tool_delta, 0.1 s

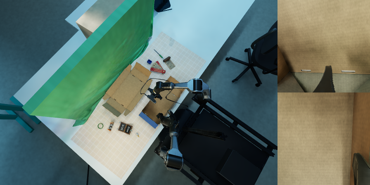R 135 1169 209, -11 98 -19, -78 3 63, 2. L 189 1159 13, -30 93 20, 56 34 -76, 64. Camera 1218, 0 98 21, 100 0 0

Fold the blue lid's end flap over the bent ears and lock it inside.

R499490507505498500498 L498503501499499501499
